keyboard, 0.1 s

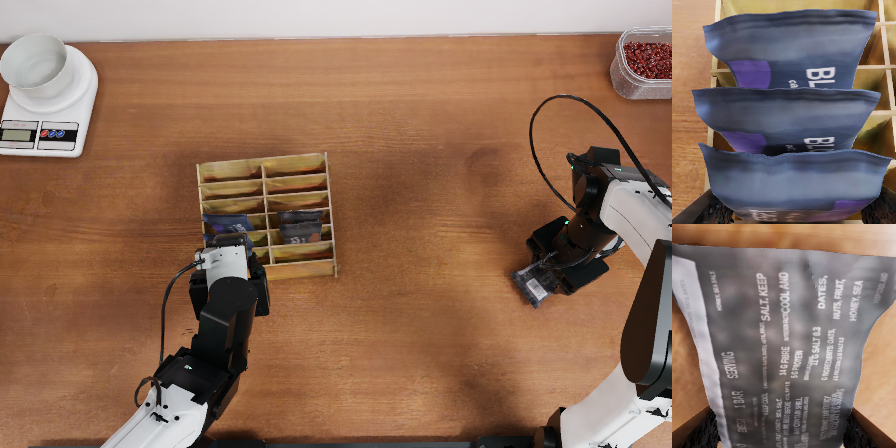R 318 880 262, -9 99 -13, 51 -6 -86, 50. L -165 814 268, -8 50 86, 100 1 9, 52. Camera 901, -2 93 37, 100 2 0

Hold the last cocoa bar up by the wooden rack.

R> r4 x10 L> x10
